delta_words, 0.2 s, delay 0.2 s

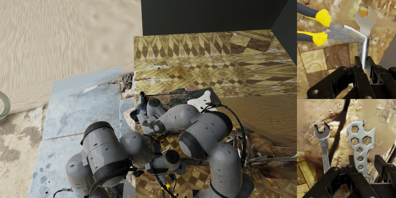R 13 1200 544, -1 100 0, -36 -1 93, 42. L 99 1201 234, 0 100 0, -45 1 89, 16. Camera 1214, -2 83 55, 100 2 0

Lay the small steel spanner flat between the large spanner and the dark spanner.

R right 3 up 1 tipright 1 open 1 L right 0 tipaway 0 close 16
